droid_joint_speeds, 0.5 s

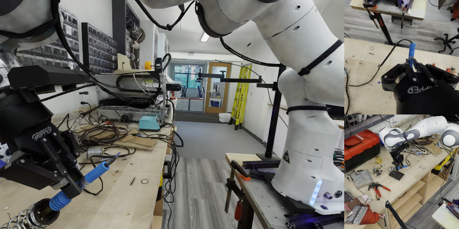R joints 9 44 17 -72 -4 85 15, 552 230 156, -51 -9 -85, -16 99 0, 22. Camera 385 467 337, 4 -98 -20, -100 -5 5

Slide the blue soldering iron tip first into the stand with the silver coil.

[0.02, 0.11, -0.01, 0.15, -0.02, -0.04, -0.01, 1.00]
